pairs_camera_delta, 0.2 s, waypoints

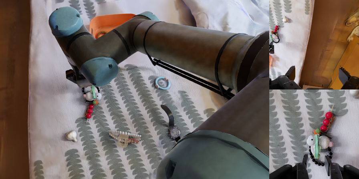R -156 -26 761, 0 42 91, -98 19 -9, 37. L -384 59 336, -20 -3 98, -92 34 -18, 88. Camera 760, 0 -42 -91

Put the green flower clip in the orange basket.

R: position x=+0 y=+0 z=+0 rotation rx=+0.0 ry=+0.0 rz=-0.1 grip=-5 | L: grip=+1
